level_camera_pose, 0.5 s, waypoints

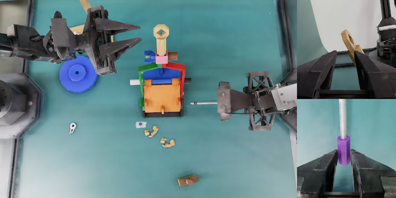R 255 738 157, 0 99 17, -2 -17 98, 14. L -55 529 270, 97 -20 10, 14 17 -98, 20. Camera 792, -4 97 22, 100 5 0
R564685289500599517498483598014 L486632318597480510514517402020

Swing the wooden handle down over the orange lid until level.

R564685289500599517498483599000 L492632318596476512503466406019
